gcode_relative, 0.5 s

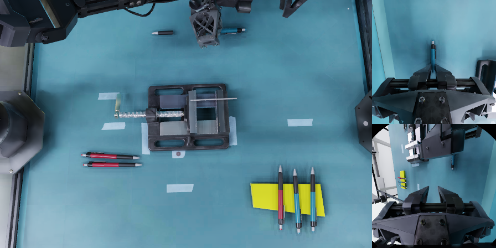R 236 -194 151, -48 32 -82, 86 1 -50, 26. L 258 -54 15, 0 -35 -93, -100 0 0, 7. Camera -156 1 782, 22 3 -98, -1 -100 -4

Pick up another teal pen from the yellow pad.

T1 G91 G1 X-34.6 Y2.6 Z-3.0 A-0.1 B-2.6 C-6.7 S26.7
T2 G91 G1 X0.7 Y0.1 Z13.7 A0.0 B0.0 C0.0 S20.2
